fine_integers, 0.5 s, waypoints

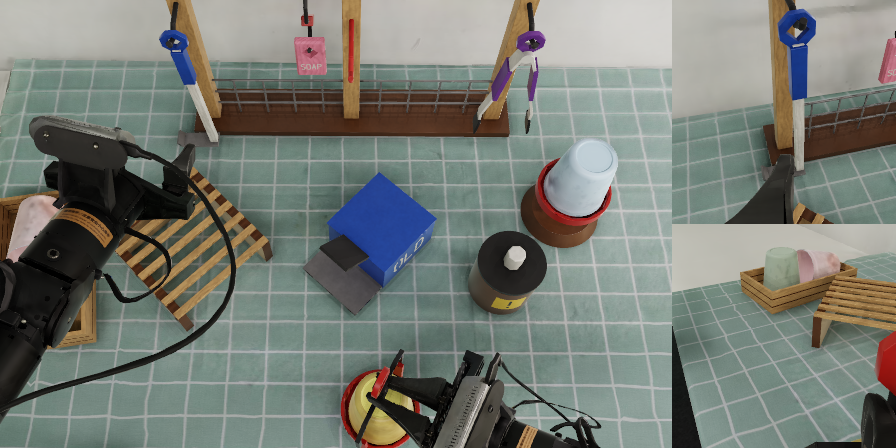R 136 -35 150, 44 87 -24, 89 -45 2, 13. L 356 204 252, 88 -22 -43, -24 -97 0, 74. Camera -4 -1 862, 41 2 -91, 2 -100 -2
13613,-3454,14998,-17505,-10968,-13903,1268,35577,20398,25228,25308,-3100,16031,7390

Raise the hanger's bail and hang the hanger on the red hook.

16575,-1399,20998,-18479,-9536,-14816,0,35577,20397,25222,25272,-3152,15976,7430
